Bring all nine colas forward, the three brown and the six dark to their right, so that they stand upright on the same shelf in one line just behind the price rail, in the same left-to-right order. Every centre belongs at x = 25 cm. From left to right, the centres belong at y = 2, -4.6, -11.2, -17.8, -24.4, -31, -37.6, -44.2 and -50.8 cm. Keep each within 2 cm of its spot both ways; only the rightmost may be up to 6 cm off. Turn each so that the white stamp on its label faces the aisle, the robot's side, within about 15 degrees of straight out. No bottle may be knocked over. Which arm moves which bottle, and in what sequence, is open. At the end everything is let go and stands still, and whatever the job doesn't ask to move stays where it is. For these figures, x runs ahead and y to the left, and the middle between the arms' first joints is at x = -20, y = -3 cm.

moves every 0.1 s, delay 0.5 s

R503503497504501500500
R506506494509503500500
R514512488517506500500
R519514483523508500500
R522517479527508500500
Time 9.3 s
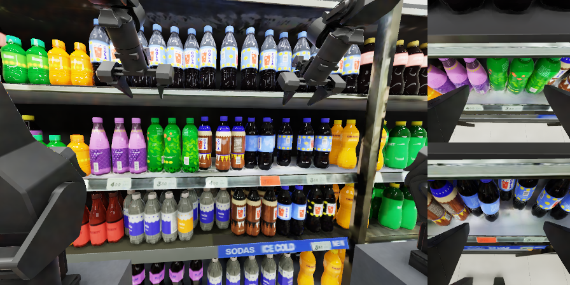C506 R569480380496566575600498508087 L444478371492564576600500510087

R523518478529509499500
R522518479527509499500
R519515481525508500500
R514510486518506500500
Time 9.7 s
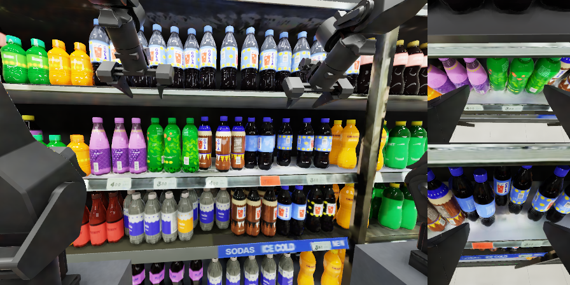C506 R573484377499553585600497503086 L444478371492564576600500510086

R509507491512504500500
R504502496506501500500
R502500498
R500498499
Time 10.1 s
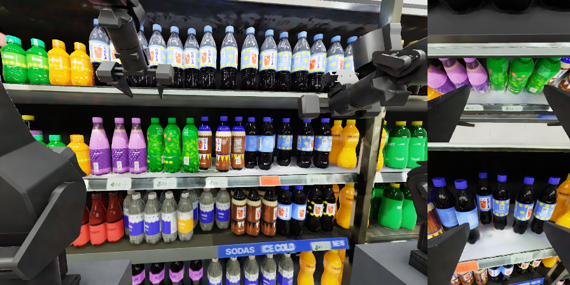C506 R582491369511518598599498489086 L444478371492564576600500510086

hold
hold
hold
hold
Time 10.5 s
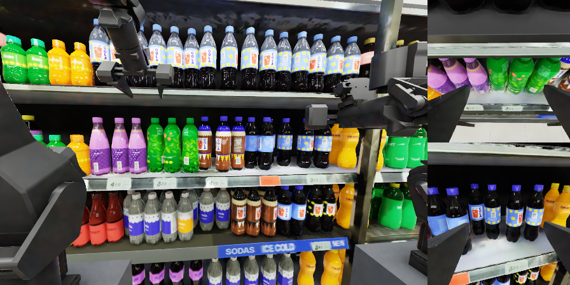C506 R585493366516503599599499484086 L444478371492564576600500510086

hold
hold
R495500507506500500460
R491498513512500500460
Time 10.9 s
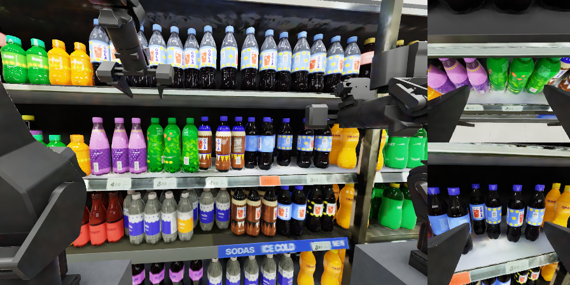C506 R585493366515503599599499485086 L444478371492564576600500510086

R482499525509500500475
R475500535
R466499545500499500511
R463499551499498500500
R463499551
R465500548500499501500
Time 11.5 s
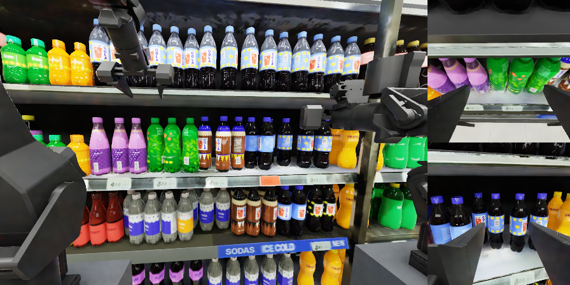C506 R582492369515493599599501485043 L444478371492564576600500510086

R471500539
R476500531
R484500522500499500500
R489500515
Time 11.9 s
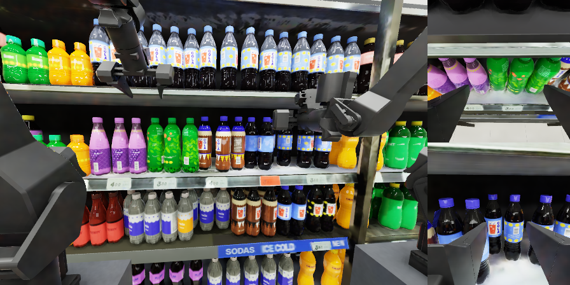C506 R569493388513493599599500487046 L444478371492564576600500510086

R495501507
R498500502
hold
hold
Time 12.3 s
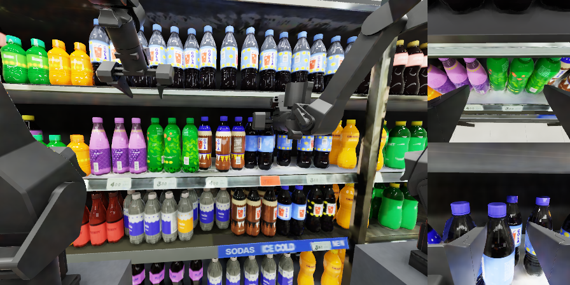C506 R558493402512493599599501488046 L444478371492564576600500510086

R501500512500501500500
R503499523500502500500
R503498526
R501499522500502500500
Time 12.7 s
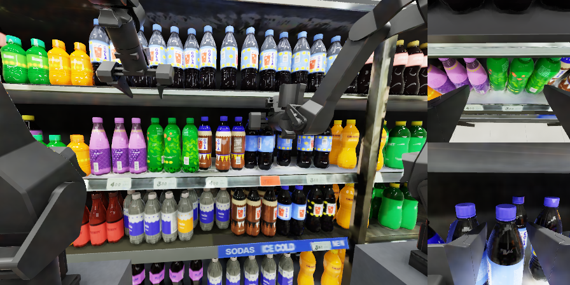C506 R556493405511493599599501489046 L444478371492564576600500510086

R499499513500502500472
R499499505500501500472
R500500501500500500485
R500499501500500500493
R501500501500500500493
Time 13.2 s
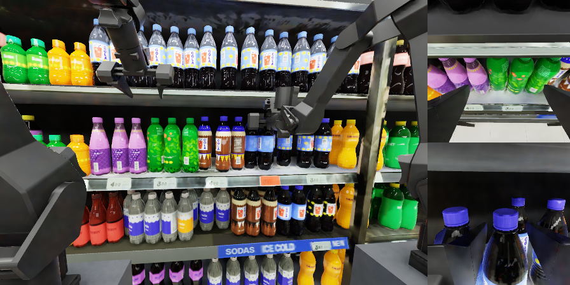C506 R557493413514493599599501486046 L444478371492564576600500510086

R501500500500500500493
hold
hold
hold
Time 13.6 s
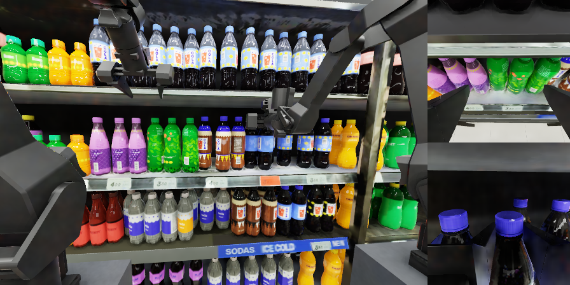C506 R556493415515493599599501485026 L444478371492564576600500510086

R500496500501500500490
R499492500502500500490
R499493494502495499490
R500495489501490499504
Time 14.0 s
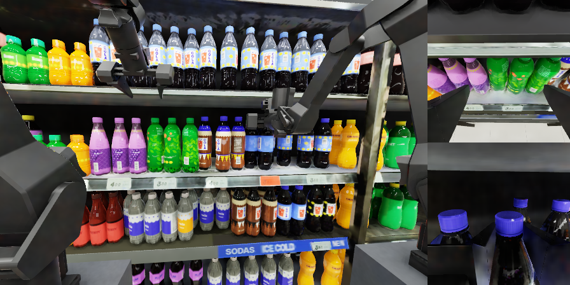C506 R557493416515493599599501485026 L444478371492564576600500510086

R496497482501483499500
R490497478501478500500
R481497477502473499490
R475497478502471499490
R473497483501472499490
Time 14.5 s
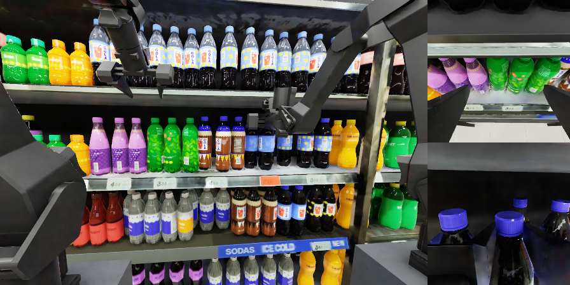C506 R557493414511494599599500489025 L444478371492564576600500510086

R473497487501475499504
R479495492502482500500
R486495496501488500500
R493500499500494500490
